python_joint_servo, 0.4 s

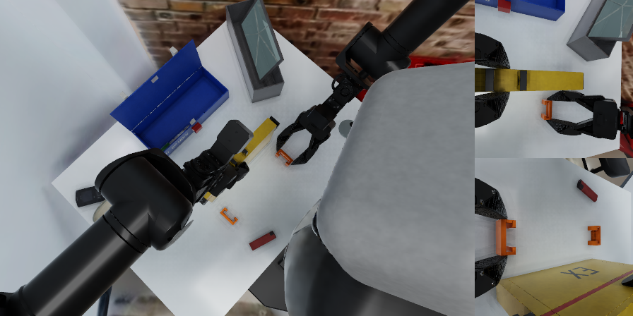R joints 89 -118 -26 -118 -35 -10 4, 198 -120 18, 1 71 -70, 100 -2 0, 50. L joints 91 133 77 -134 76 51 0, 277 2 143, -1 -50 -87, -100 0 1, 30. Camera 183 100 854, 13 -14 -98, -72 -69 0
right.servo_j([1.560, -2.056, -0.456, -2.058, -0.613, -0.171, 0.064])
right.gripper.move(0.050)
left.servo_j([1.587, 2.318, 1.342, -2.335, 1.325, 0.894, -0.004])
left.gripper.move(0.030)

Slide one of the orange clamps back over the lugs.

right.servo_j([1.338, -1.807, -0.289, -2.369, -0.340, 0.055, -0.035])
right.gripper.move(0.009)
left.gripper.move(0.000)
